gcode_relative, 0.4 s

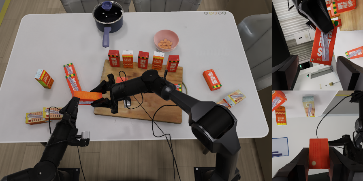R 274 152 201, -16 94 -30, -99 -15 5, 29. L 230 210 240, 97 -21 -16, -9 31 -95, 72. Camera -9 -1 863, 43 0 -90, -1 -100 0

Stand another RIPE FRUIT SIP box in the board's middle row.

T1 G91 G1 X27.4 Y-33.5 Z2.9 A-6.5 B-38.2 C11.4 S23.3
T2 G91 G1 X25.4 Y56.9 Z-16.2 A-15.7 B15.5 C25.9 S72.4
